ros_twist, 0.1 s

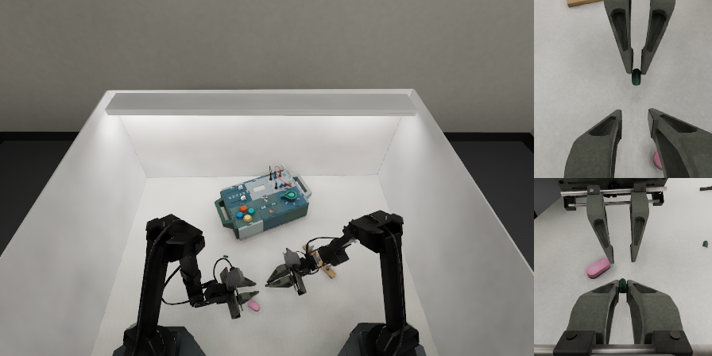R 222 -9 57, -22 84 -50, 97 25 -1, 6. L 204 53 51, 28 -77 -57, -94 -35 1, 21. Camera -127 18 975, 67 -1 -74, -1 -100 1

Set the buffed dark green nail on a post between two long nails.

right_twist: {linear: {x: 0.000, y: 0.000, z: 0.000}, angular: {x: 0.00, y: 0.00, z: 0.00}}
right_gripper: {position: 0.000}
left_twist: {linear: {x: 0.016, y: -0.058, z: 0.006}, angular: {x: -0.01, y: -0.03, z: -0.04}}
left_gripper: {position: 0.020}
